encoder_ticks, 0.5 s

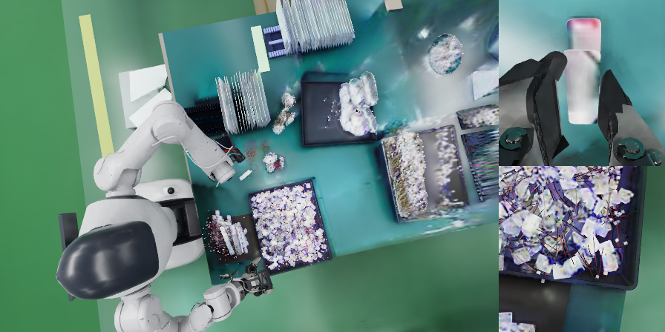R joints -70 -50 83 -135 -56 24 80, 453 -238 212, 79 13 -61, 16 -99 0, 121. L joints -39 -65 65 -110 -106 36 -2, 344 215 34, -2 4 -100, 50 -87 -4, 16. Camera 440 71 1373, 2 12 -99, 98 -19 0
1253,1479,2991,515,1406,2325,2954,121,1599,1307,2790,795,839,2460,2021,16

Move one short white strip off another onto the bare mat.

1253,1479,2991,515,1406,2325,2954,121,1617,1275,2759,805,793,2468,2049,9
